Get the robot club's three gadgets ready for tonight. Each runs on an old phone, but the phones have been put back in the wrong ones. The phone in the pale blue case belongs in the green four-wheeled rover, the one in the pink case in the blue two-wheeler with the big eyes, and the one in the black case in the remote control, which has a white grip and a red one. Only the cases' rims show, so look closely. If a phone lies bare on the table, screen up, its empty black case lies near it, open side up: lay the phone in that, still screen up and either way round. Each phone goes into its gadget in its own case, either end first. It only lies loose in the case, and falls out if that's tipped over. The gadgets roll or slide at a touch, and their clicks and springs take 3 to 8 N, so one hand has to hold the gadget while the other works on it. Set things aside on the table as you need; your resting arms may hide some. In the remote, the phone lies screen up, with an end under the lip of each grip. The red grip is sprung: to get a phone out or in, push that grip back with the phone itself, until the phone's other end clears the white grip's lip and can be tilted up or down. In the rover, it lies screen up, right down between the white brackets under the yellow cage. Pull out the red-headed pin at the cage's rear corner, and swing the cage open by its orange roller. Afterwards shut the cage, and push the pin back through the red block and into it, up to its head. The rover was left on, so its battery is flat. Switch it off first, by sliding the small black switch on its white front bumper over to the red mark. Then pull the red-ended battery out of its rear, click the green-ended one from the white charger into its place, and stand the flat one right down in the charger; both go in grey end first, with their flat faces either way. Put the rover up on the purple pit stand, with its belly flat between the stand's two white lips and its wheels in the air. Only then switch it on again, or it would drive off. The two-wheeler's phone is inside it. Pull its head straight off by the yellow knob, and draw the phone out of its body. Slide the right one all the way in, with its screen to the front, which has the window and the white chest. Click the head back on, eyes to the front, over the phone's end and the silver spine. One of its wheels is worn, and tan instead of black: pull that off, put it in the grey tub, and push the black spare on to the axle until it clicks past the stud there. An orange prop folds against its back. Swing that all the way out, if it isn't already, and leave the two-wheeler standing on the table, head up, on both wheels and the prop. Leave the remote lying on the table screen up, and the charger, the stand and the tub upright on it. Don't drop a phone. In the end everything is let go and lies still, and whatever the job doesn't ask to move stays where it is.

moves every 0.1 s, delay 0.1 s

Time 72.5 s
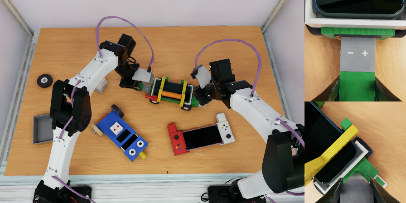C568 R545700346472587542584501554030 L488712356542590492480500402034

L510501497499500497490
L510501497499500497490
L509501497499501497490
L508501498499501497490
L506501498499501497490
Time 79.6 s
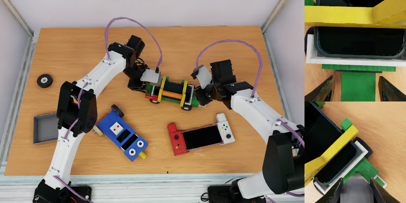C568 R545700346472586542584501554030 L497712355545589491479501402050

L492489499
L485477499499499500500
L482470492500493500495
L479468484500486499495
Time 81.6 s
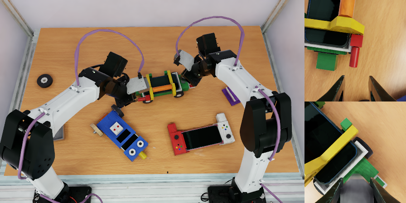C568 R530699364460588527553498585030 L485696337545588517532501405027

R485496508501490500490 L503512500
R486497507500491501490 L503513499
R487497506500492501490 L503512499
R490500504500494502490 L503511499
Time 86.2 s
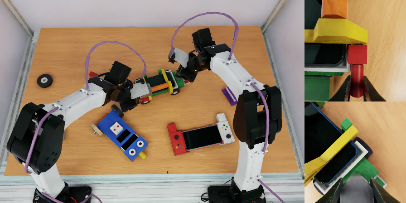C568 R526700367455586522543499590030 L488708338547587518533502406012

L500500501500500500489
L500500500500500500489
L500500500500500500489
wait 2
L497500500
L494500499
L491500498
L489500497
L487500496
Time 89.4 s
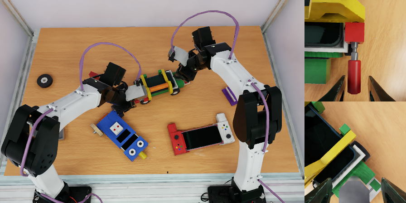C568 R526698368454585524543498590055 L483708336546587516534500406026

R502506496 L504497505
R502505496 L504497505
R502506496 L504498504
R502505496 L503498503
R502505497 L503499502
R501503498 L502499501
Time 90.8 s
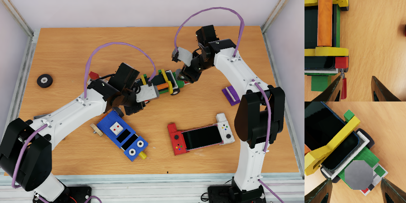C568 R531697364458589516545506589055 L497694330539587528530517406037

R526476492496511493500 L517482498513491515500
R530478490494513491500 L516485508516490517500
R532477489494515490500 L516494524518490519500
R534476490494515490500 L513510533517490521500
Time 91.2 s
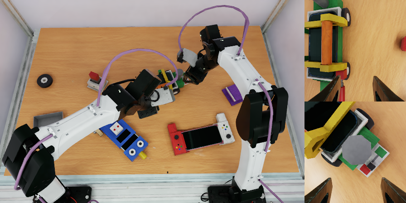C568 R539697361466594510554510584055 L507687332530585543530535411037

R527478491495513492500 L502518530512491519500
R526478492496512492500 L497519534512491518500
R525479492496512491500 L499514537514493517500
R523481492496511492500 L503509538515494516500
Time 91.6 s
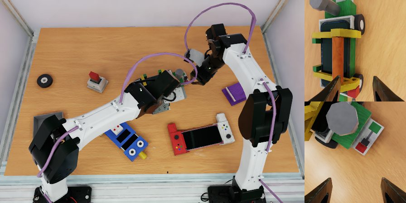C568 R546696358474596506562512577055 L510693342516583554530547417037

R530482489493514490500 L499508527511496513500
R537485485490517488500 L495505515507497510500
R542488481487519486500 L494499507505498507500
R544494477484520484500 L496497505505499505500
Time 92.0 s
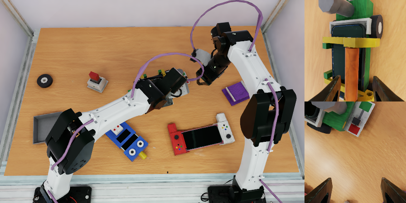C568 R555693355482598501573513567055 L511694346510581558529553420037

R542499474483519484500 L496499503504499505500
R539503473482519484500 L496501502503499505500
R535504472483518485495 L497501502502499504500
R531502472485517486495 L498502500501499503500
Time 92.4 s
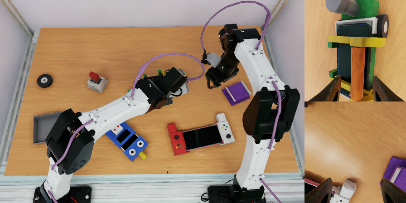C568 R564696349492599487584513553053 L510694347507579560528556422037

R526502472486515486500 L499502500
R523504470487514487500 L499502499
R519508467486513488500 L499502499
R516509466487512488500 L499501499
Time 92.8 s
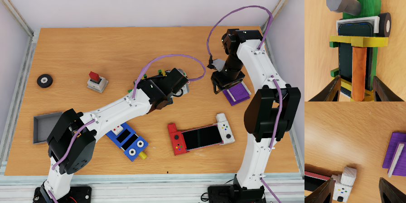C568 R569699343498598478590511542051 L510694347506579561527557423037

R512509465489512488500
R509508465490511488500
R506503472494510490500
R505497481498508491500
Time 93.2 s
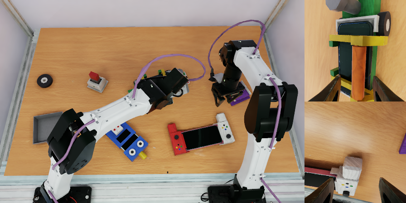C568 R571707331502592462595510530051 L510694347506579560527557422037

R504494487501507492500
R503492487502505492500
R502492488501504492500
R502492490502503493500
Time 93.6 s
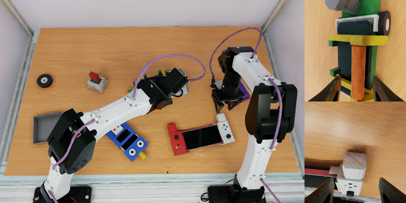C568 R571709327503591459597508525051 L510694347505580560527557422037

R501491493502503493500
R502491492502502493500
R502491493502502493500
R502491492501502494500
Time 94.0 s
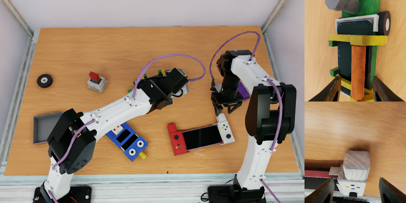C568 R571710325504590457597506522051 L510694347505580560527557422037

R502489495502501494500
R503488497503501495500
R503487499503500495500
R502486499503499495500
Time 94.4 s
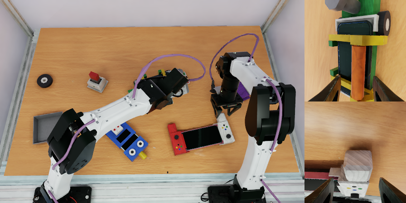C568 R571711324504590457598505521051 L510694347505580560527557422037

R503486499503499495500
R503486499503499495500
R502487499502500496500
R502491498
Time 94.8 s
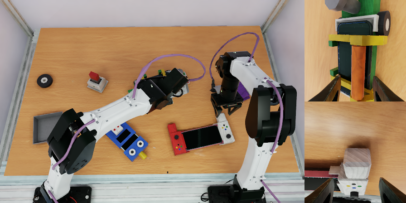C568 R571708325507592461598501521051 L510694347506580560527557422037

R502496496
R501499496
R500499498
hold
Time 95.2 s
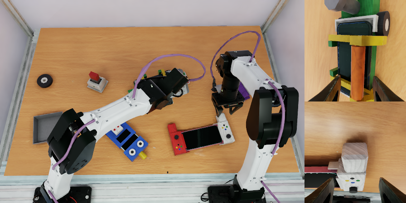C568 R572707324509591459598500521051 L510694347506580560527557422037

hold
hold
R499501502
R499501502
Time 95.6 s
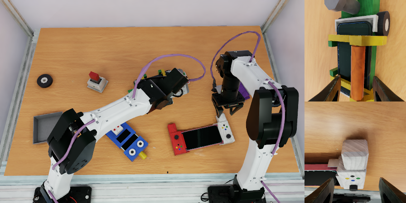C568 R572707324509591459598500521051 L510694347506580560527557422037

R499502502
R499502502
R499502501
R500502501
R500502500
R500502500
R500502500 L500505504
L501509508
L501512511
R500502500 L502510510
L502506511502499498500
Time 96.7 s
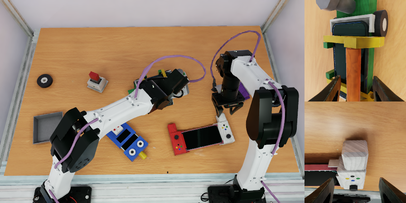C568 R572707324509591459598500521051 L510698347505581559525556421037

L501503513502499497500
L500503514502499497500
L499505514502499498500
L499505514502499498500
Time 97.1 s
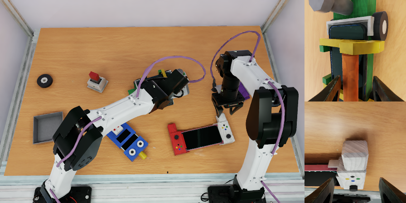C568 R572707324509591459598500521051 L510701349505581559526556421037

L500503512502499498500
L501500510502499498500
L500498509502499498500
L500497508502499498500
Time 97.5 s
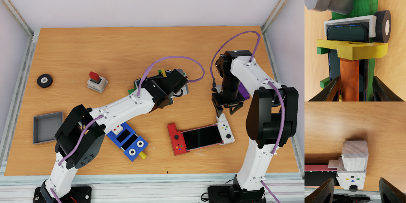C568 R572707324509591459598500521051 L511702350505580559525556421037

L499497507502499498500
L499497507
L499498506
L499498504
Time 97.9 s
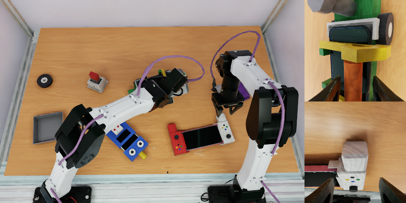C568 R572707324509591459598500521051 L511701352506580560527557422037

L500499502
hold
hold
hold
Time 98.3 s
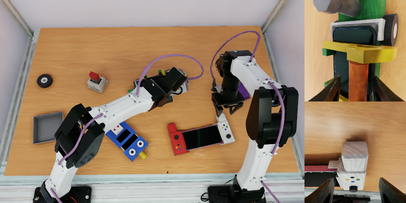C568 R572707324509591459598500521051 L511701352506579561527557423037

L500500499500500500470
L500500499500500500470
L500500499500500500482
L500500499500500500489
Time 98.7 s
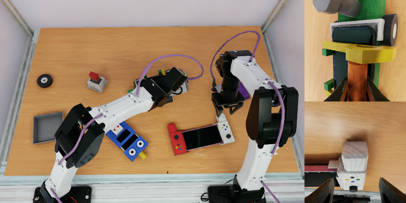C568 R572707324509591459598500521051 L511701352506579561527557422019

L500500499500500500489
L499500500500500500489
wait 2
L499493501
L498486503
L497477507
L495468511
L492465517
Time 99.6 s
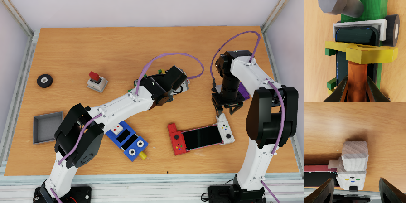C568 R572707324509591459598500521051 L511697354506579561527557423019

L491466520
L490471522
L490476524
L490480525
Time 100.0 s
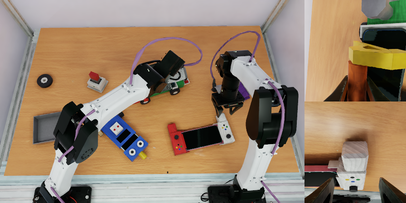C568 R572707324509591459598500521051 L508688361506579561527558423019

L489483527
L489487529
L488491531
L487496531
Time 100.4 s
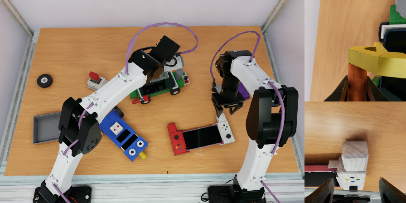C568 R572707324509591459598500521051 L505686371506579561528557423019

L487500531
L487505530
L488509529
L489515527
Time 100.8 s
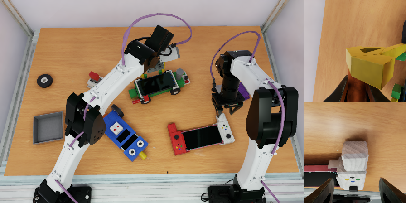C568 R572707324509591459598500521051 L501688381506579560528557422019

L490517524
L493513516
L495514513
L496513510
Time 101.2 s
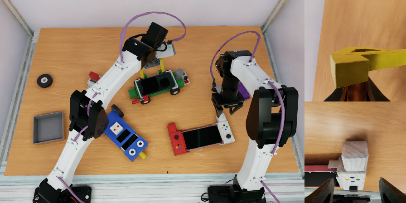C568 R572707324509591459598500521051 L499693387506580560528556422019

L497514510
L497514509
L497514508
L497513506
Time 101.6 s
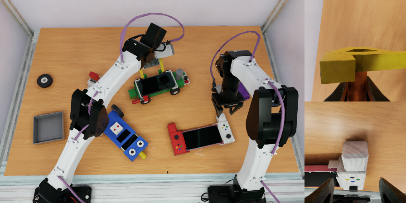C568 R572707324509591459598500521051 L498696388506579560528557422019

L497513505
L497515505
L498515505
L498512504
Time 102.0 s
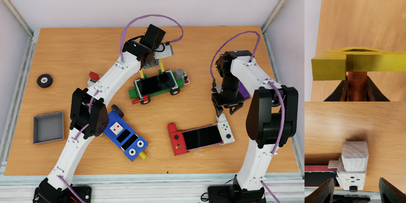C568 R572707324509591459598500521051 L498698389506579561527557423019

L499510503
L498508502
L498507502
L498507501
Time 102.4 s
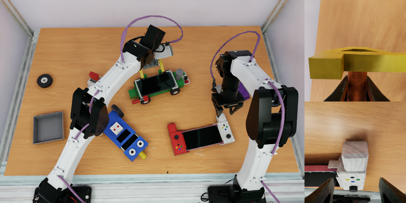C568 R572707324509591459598500521051 L498699390506579561527557423019

L499507501
L499506501
L499504500
L500503500
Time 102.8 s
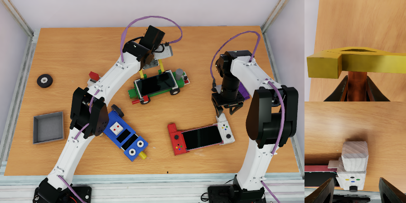C568 R572707324509591459598500521051 L497700390506579561528557423019

L500502500
hold
hold
hold
L500500500500500500524
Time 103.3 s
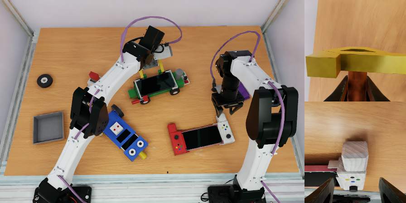C568 R572707324509591459598500521051 L497701390506579560528557423019

L500500500500500500524
L500500500500500500521
hold
hold
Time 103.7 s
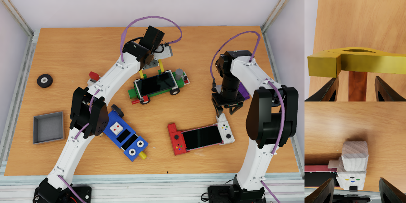C568 R572707324509591459598500521051 L497701390507579561528557422042

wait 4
L500488489
L501476478
L503472464499500501512
L508455457500500498512
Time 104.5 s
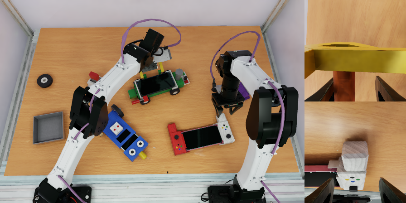C568 R572707324509591459598500521051 L494704386503582557526554420050

L512452455500500497507
L518456452500500496515
L517465448498500496514
L512473445496499497509
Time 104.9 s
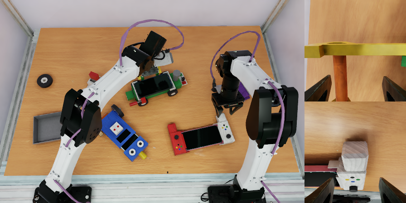C568 R572707324509591459598500521051 L499696373506583555526552419067

L510475445495498497515
L511473446496498496515
L511473446496498496510
L513476445494498497511
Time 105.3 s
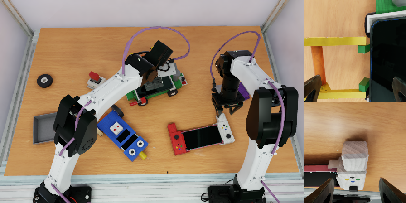C568 R572707324509591459598500521051 L502693359507586551527548416084

L514479445493498497511
L513482446492498497507
L513487444490499497500
L514489443489499497500
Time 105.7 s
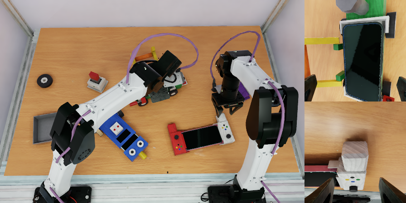C568 R572707324509591459598500521051 L507692348508588546527542414092

L514490445489499497500
L516493445488499497500
L517495445487499497500
L519496445486499497500
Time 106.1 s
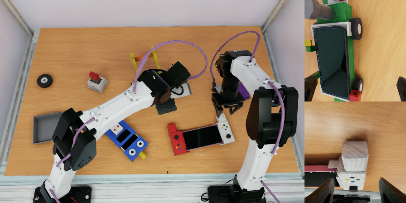C568 R572707324509591459598500521051 L514694334511593536528532409092

L513494457489499497500
L517496459489499497500
L521498460489499497500
L526501456488500497500
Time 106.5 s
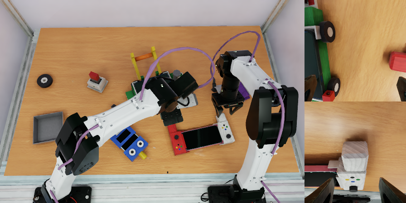C568 R572707324509591459598500521051 L520694325515595528529523407092

L521503463490501498500
L522509462489501499500
L524510465489501500500
L528509465490501499500
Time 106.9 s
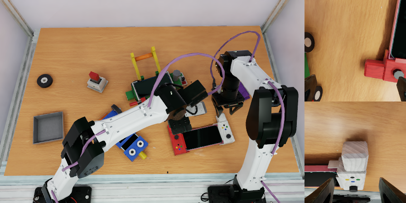C568 R572707324509591459598500521051 L528697317518596520528515405092

L533511465490502498500
L534512463490503498500
L534510467491503498500
L522506475493501499500
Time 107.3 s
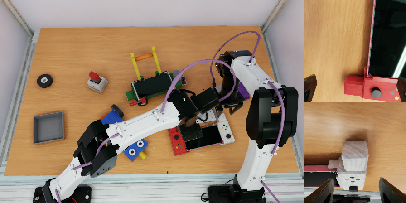C568 R572707324509591459598500521051 L538701311522597514525508404092

L516504477494501500500
L513502479495501501500
L516501480495501500500
L515503479495501500500
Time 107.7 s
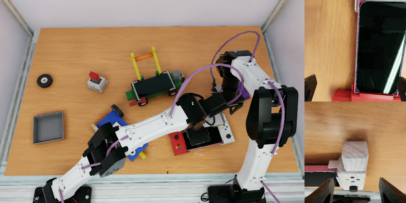C568 R572707324509591459598500521051 L544703309525596512525506403092

L510504478495501501500
L507503480495501502500
L507500482496501501500
L508500483496501501500
